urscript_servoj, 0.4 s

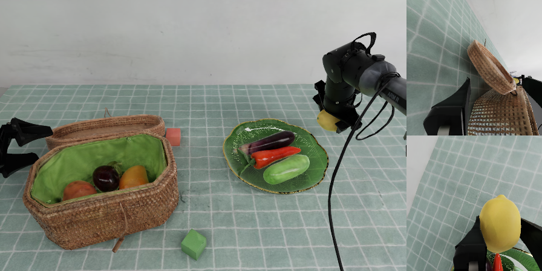R joints 7 136 -123 -23 64 84, 554 -310 79, 33 -31 -89, -90 -38 -20, 62. L joints 35 118 -69 -81 62 66, 448 378 93, 68 -58 -45, 1 -60 80, 93. Camera 16 33 517, 74 -2 -68, -2 -100 1
servoj([0.1200, 2.3778, -2.1491, -0.4045, 1.1254, 1.4697]) # right
rq_move(97) # right
servoj([0.6064, 2.0676, -1.1970, -1.4091, 1.0873, 1.1602]) # left
rq_move(16) # left

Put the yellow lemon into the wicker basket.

servoj([0.1142, 2.3177, -2.2023, -0.3660, 1.1939, 1.4159]) # right
rq_move(124) # right
rq_move(13) # left
